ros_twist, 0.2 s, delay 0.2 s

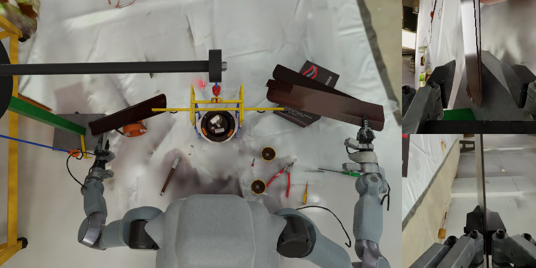R 430 -621 422, 100 -5 -1, 1 2 100, 3. L 384 626 120, 93 3 -37, -35 -28 -90, 49. Camera 127 -7 1591, 19 7 -98, 1 -100 -6

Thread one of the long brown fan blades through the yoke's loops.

right_twist: {linear: {x: 0.036, y: 0.064, z: 0.047}, angular: {x: 0.03, y: 0.02, z: 0.43}}
right_gripper: {position: 0.000}
left_twist: {linear: {x: 0.000, y: 0.000, z: 0.000}, angular: {x: 0.00, y: 0.00, z: 0.00}}
left_gripper: {position: 0.050}
